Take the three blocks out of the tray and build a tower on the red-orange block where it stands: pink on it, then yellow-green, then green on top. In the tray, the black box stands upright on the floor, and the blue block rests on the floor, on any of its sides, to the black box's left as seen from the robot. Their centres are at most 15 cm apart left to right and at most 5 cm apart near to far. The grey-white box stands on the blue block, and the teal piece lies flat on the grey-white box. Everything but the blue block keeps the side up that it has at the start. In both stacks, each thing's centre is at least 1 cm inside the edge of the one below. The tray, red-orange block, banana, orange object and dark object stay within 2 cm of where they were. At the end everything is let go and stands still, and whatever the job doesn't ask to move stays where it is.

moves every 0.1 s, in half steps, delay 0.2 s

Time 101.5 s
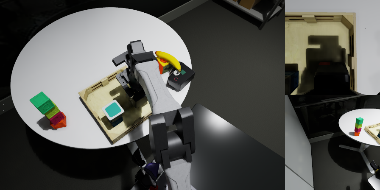C559 R495664355478592532579498561069

R501504498
R501504498
hold
hold
hold
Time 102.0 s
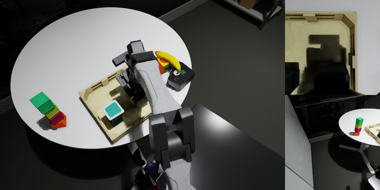C559 R495664354478593531579498561069

hold
R501514498496500498490
R502526496494500498490
R500536494493500497490
R500538494493500497490
R502528496494500498490
R502522496
R501514498496500498490
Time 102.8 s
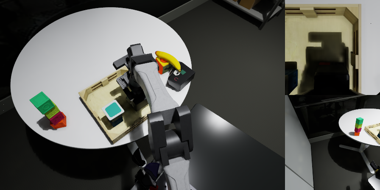C559 R495669354479594527579500561069

R501510498
R501510498
hold
hold
hold
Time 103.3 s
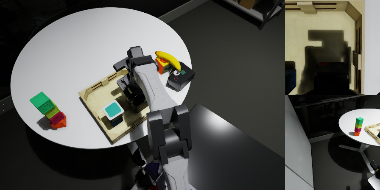C559 R495671353480595525579501561069

R500498500500500500514
R500500500500500500506
R500500500500500500506
hold
hold
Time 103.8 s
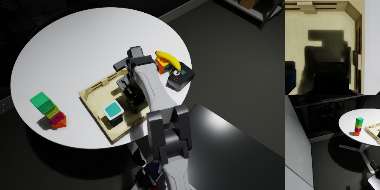C559 R495671353480595525579501561072

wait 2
R499486502503500499500
R498472506506500500500
R499448508512500503500
R497424512516500503500
R496406514520500504500
R496386514524500506500
R494354498527502507500
R492330479527502507500
R489338450520502504500
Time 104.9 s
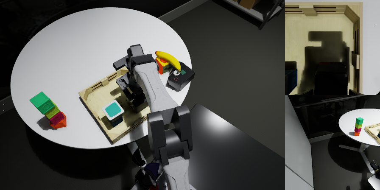C559 R495667354479594528579499561073

R487366423508502501500
R493416414
R500452418493504497500
R508478440491506496500
R513482464494508498500
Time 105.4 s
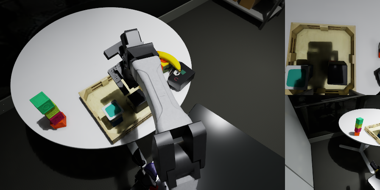C559 R491643346474589537577495564073

R513478479501508498500
R513478484501508498500
R513476486503508499500
R512474488503508499500
R511474489503508499500
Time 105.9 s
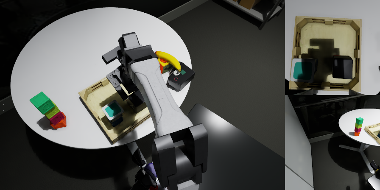C559 R491644342475591533576497564073

R509478495504506500500
R506490496
R505502498
R501506503
R500506506
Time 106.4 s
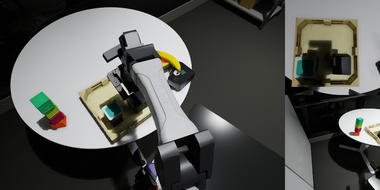C559 R492640340476590535578496562073

R500506506
R500506506
R500506506
R498506506
R498504506
R498506506
R500504506
R498504506
R498504506
R498504506
R498504504
R498506504
R499506502
R499506502
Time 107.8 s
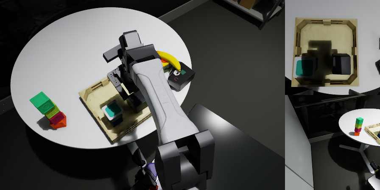C559 R492640340477590536579496562073

R500506500
R500506500
R500506500
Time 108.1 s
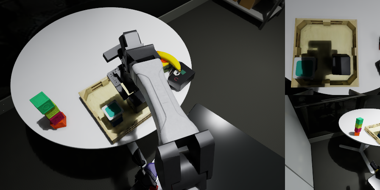C559 R492640340476590536579496562073

done
